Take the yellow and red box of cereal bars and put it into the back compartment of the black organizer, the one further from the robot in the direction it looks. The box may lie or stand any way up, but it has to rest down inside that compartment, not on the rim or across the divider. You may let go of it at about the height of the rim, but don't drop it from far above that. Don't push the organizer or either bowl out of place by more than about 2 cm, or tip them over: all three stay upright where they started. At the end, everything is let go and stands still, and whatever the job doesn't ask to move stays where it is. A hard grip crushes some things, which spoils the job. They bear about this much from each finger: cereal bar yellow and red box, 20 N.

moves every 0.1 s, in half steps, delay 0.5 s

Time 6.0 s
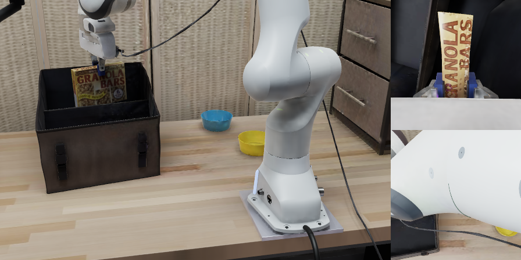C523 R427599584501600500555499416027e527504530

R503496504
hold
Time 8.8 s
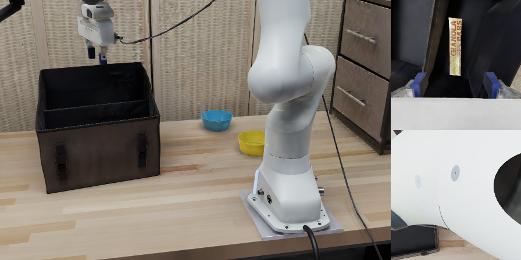C523 R427587584501600501554500416079e527501523

done
